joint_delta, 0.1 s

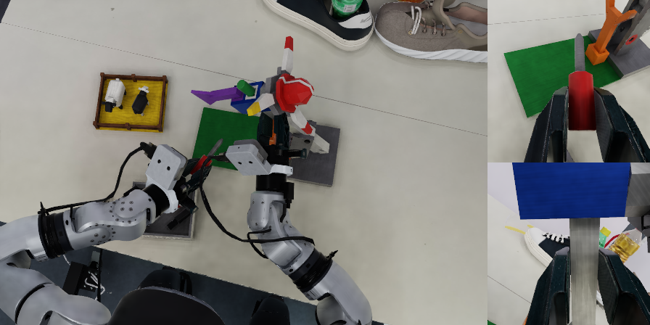R joints -44 -28 47 -12 14 33 -41, 401 -19 184, 96 23 16, 9 -80 60, 18. L joints -29 68 -44 -35 -86 13 32, 303 78 99, 78 -43 -45, -38 -90 19, 18. Camera 79 -60 947, 28 8 -96, 27 -96 0

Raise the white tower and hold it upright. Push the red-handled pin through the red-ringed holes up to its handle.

R516498473488521472502486 L496393468511532488561486
